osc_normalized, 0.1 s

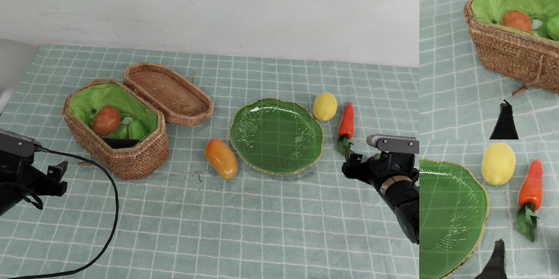R 390 -297 135, 84 5 -54, 3 -100 -4, 71. L 271 344 201, 79 1 -62, -13 -97 -18, 60. Camera -14 3 739, 56 6 -82, 10 -99 0

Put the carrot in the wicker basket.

[0.067, -0.011, -0.016, -0.005, 0.012, 0.001, -0.42, -0.040, 0.026, -0.006, -0.035, -0.016, 0.081, -0.23]
